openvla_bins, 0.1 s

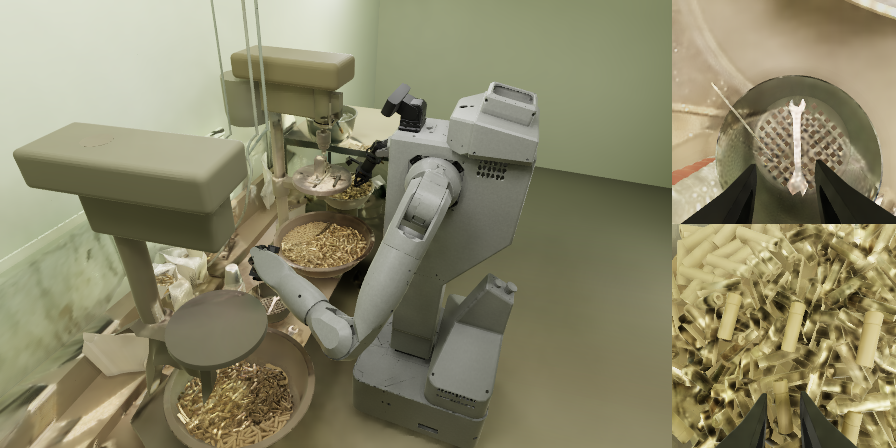R 97 -192 2019, -47 70 53, 9 -56 82, 21. L -257 210 1609, 0 47 88, 96 23 -12, 38. Camera 1240, 0 -83 -56

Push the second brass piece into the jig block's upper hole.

128 128 128 127 128 128 34 128 128 128 128 128 128 107
